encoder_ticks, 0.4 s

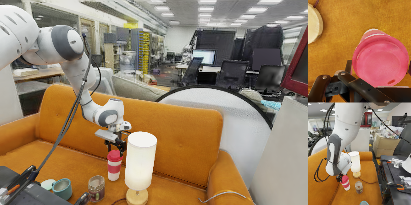R joints 19 64 -12 -98 27 155 -9, 584 54 177, -7 -1 -100, 8 100 -1, 88. Camera -42 -433 800, 87 35 -34, 40 -92 6
2265,2777,1909,930,2357,3808,1944,88

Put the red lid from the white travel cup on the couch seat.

2256,2795,1919,945,2367,3819,1939,88
